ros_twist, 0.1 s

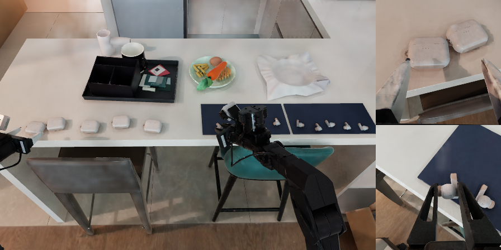R 543 -93 51, 67 52 -53, 62 -78 3, 23. L 501 537 48, 90 -18 -40, -18 -98 4, 76. Camera 1 2 749, 62 1 -79, 4 -100 1

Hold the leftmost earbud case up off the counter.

right_twist: {linear: {x: 0.000, y: 0.000, z: 0.000}, angular: {x: 0.00, y: 0.00, z: 0.00}}
right_gripper: {position: 0.000}
left_twist: {linear: {x: -0.018, y: 0.030, z: -0.007}, angular: {x: 0.04, y: 0.04, z: 0.10}}
left_gripper: {position: 0.078}
